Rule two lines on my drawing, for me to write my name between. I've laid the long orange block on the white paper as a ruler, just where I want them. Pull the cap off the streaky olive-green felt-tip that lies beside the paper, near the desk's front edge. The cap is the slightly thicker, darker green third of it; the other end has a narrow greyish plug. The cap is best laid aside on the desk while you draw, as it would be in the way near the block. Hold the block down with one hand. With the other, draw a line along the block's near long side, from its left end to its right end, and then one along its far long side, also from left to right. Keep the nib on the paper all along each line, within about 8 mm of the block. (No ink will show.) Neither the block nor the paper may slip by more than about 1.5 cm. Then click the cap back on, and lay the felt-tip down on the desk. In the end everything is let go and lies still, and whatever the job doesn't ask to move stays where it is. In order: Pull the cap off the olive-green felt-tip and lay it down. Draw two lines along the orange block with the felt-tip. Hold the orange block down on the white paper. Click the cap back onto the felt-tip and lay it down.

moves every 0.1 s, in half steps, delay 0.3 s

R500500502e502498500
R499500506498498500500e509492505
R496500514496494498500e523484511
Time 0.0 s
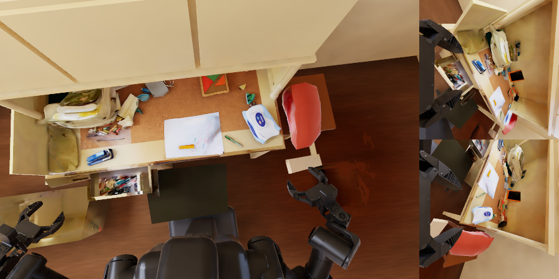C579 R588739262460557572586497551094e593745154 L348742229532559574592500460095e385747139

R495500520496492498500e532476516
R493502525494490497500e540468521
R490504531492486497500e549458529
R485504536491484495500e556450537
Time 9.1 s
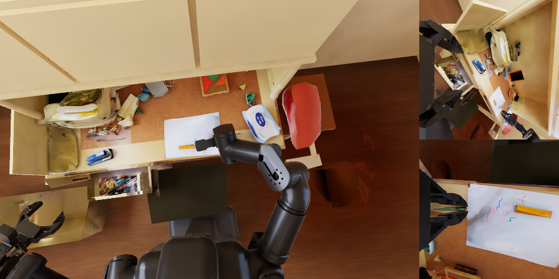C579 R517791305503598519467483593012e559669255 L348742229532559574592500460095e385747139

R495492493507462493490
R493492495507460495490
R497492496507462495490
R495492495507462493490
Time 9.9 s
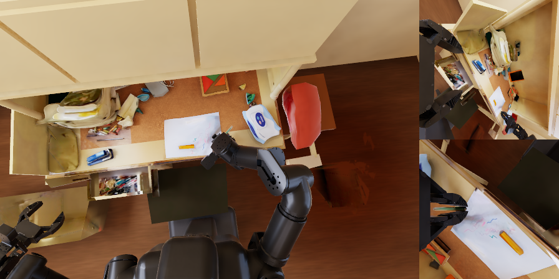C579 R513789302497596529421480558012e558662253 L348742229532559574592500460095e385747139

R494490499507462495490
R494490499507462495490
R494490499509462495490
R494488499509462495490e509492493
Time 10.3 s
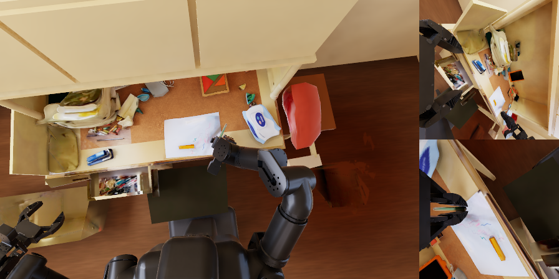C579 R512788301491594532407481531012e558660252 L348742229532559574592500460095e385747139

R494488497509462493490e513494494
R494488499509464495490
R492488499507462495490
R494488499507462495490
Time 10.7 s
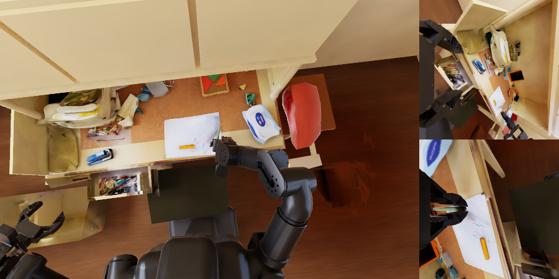C579 R510787300486593534401484502012e557658251 L348742229532559574592500460095e385747139

R494486503509462495490e507494495
R494488503509462495490e513496496
R492488503508464497490
R492488501508462497490
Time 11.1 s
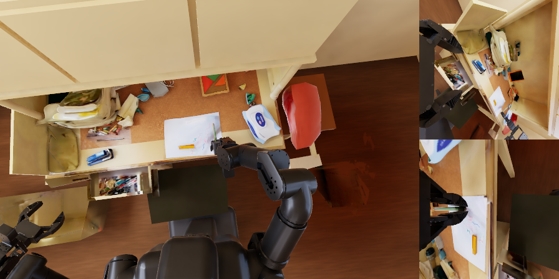C579 R509786299480592533404488473012e557657250 L348742229532559574592500460095e385747139

R494486501509462495490
R494486503509462495490
R492486503511462495490e512498498
R492488503509462495490e516502498
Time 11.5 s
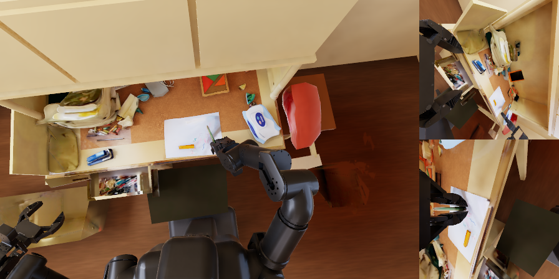C579 R507785298473591530415493447012e557656249 L348742229532559574592500460095e385747139

R488488500508464497490
R488488502508462497490
R492490501506478499490
R497490508504496501490
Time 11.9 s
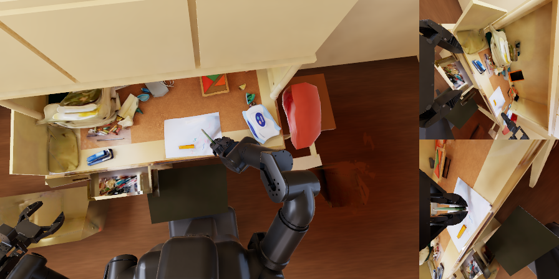C579 R506783297469591527434499425012e558655249 L348742229532559574592500460095e385747139

R497492506
R498494504
R498494504
R498494504
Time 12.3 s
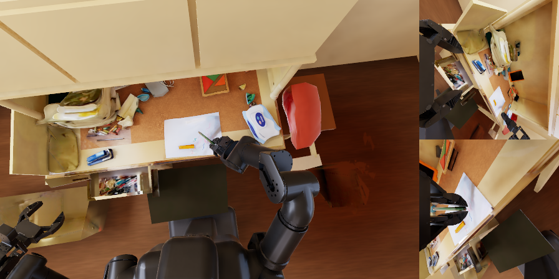C579 R505783297467591526441501419012e557654248 L348742229532559574592500460095e385747139

R498496504
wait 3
L501502504e500502502
L508506517503502494500e501506506
L518514535507504489500e502510514
L528522552510506483500e503516523
L537526569513508477500e504522531
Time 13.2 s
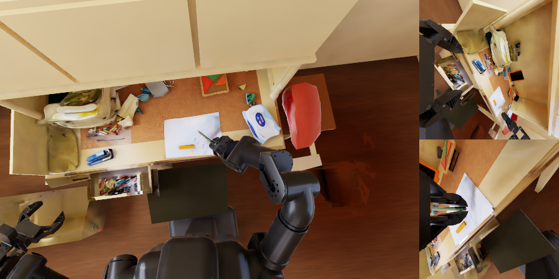C579 R505782297467590526441502419012e557654248 L348743231533558574591499460095e385748140

L549528585514508474500e505524541
L562530597514510468500e506526547
L577530607515512464500e509528554
L590528617513512461500e510528560
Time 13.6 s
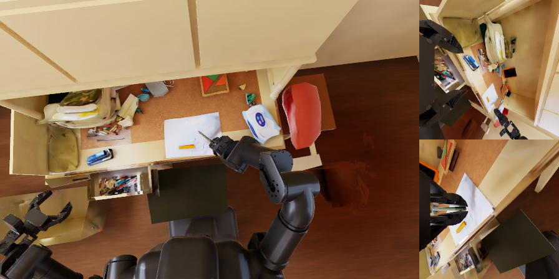C579 R505782297467590526441502419012e557654248 L355747244544546577589490455095e386751146

L605522623511512459500e512528566
L619516624510514457500e513524570
L633514624506514454500e515522574
L646510622500516456500e516518581
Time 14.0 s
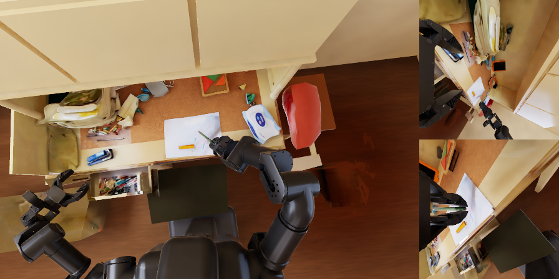C579 R505782297466590526441502419012e557654248 L373752267559524577580472447095e388756157

L657506615495518459500e517514585
L664502606491518461500e517508585
L671502593485520464500e517502583
L677506579482522469500e519498583
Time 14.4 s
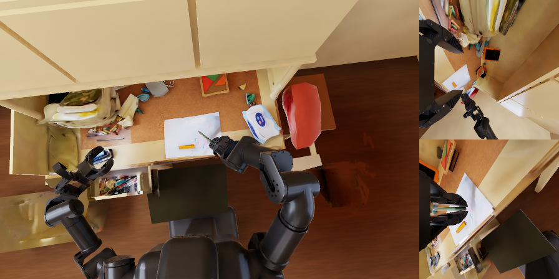C579 R505782297466590526441502419012e557654248 L401754291571503571562450440095e391760172

L677508567477522475500e519492583
L675514553474522483500e520488579
L669518536473522488500e519484575
L661524521471522492500e519482569
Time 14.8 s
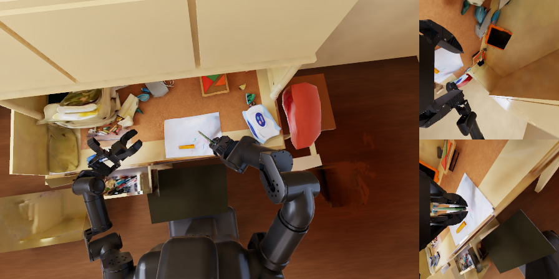C579 R505782297466590526441502419012e557654248 L435755308579493561540430441095e394759188

L646532511470520498500e518480565
L629536501473518505500e517478559
L612540492475518507500e515478552
L596540488477516509500e514478546
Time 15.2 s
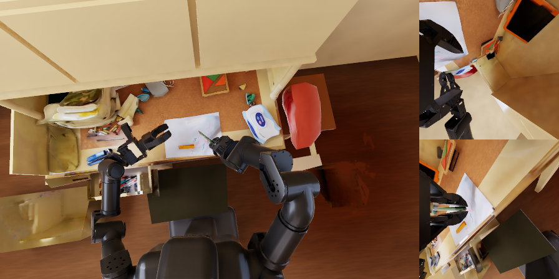C579 R505782297466590526441502419012e557654248 L467759314586500550527416453095e398756202

L578540486478512511500e513480540
L562536486483510510500e510482532
L546532488487508510500e509484525
L529524492489506509500e506488519
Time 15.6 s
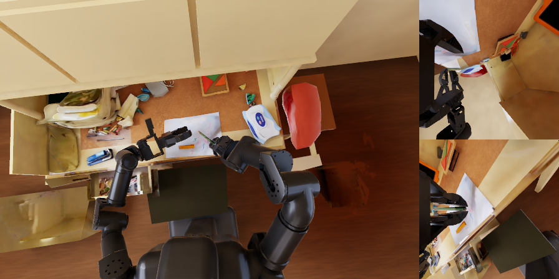C579 R505782297466590526441502419012e557654248 L486767312591512540528411465095e401752211

L517512494494504503500e503492510
L506506497e501498504
hold
hold
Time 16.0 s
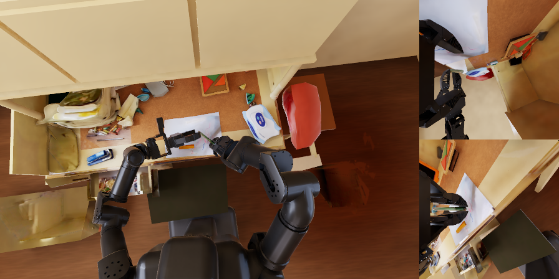C579 R505782297466590526441502419012e557654248 L493772310592520535531409471095e402750215

hold
hold
L500500498500500500460
L499500496500500502460
L497498494500500502460
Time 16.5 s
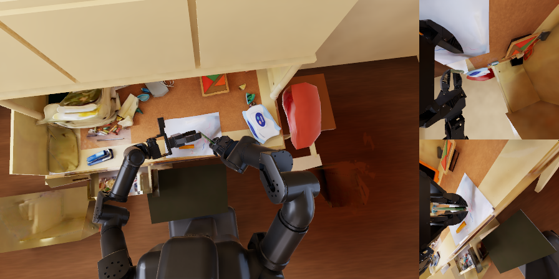C579 R505782297466590526441502419012e557654248 L493772310592520535531409471095e402750216

L497498496500500500460
L498500500500500500460
L498500500500500500460
L498500500500500500461
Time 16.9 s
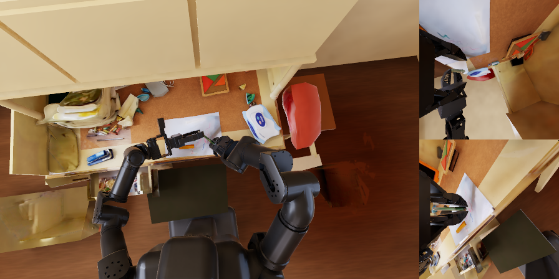C579 R505782297466590526441502419012e557654248 L493772309592520535531410471051e402750215

L500500500500500500475
L500500500500500500489
L500500500500500500491
L500500500500500500491
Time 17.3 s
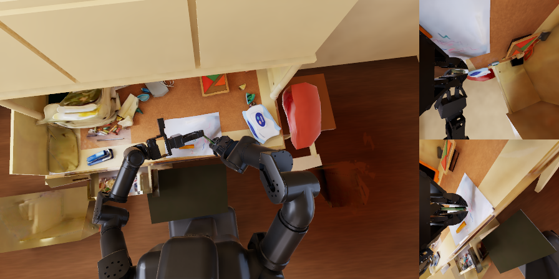C579 R505782297466590526441502419012e557654248 L493772309591521535531410471010e402750215

L500500500500500500491
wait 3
R507504495 L491494507
R515508490 L482490512
R522512485 L475486519
R531518480 L471484524
R539522483491514493490e524512503 L468488514515500506491
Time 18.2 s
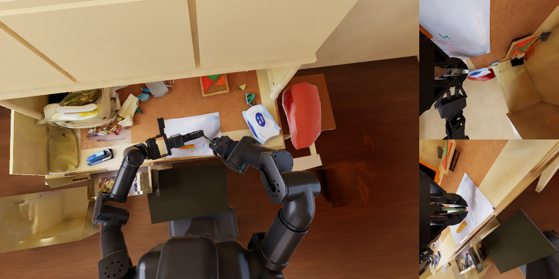C579 R505782297465590527441502419012e558654248 L493772309592521534531409471010e401749216

R523512497490524497490e518512504 L479498487527506510491
R514506504490528499490 L487504472529508512491
R518508502490530497490 L488508470528508514491
R520508505490530497490 L488504470529508512491
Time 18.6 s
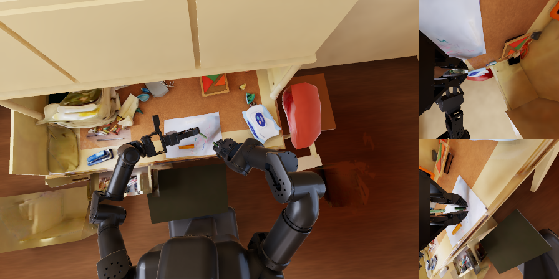C579 R510784295469591527434500425012e561655248 L487769311592520535533414462010e398747216

R518508502488528496490 L488504470529508512491
R518508504488528496490 L490506470528510514491
R518508504490530497490 L489504472530510514491
R520508505490530497490e509512505 L487504472531508512491
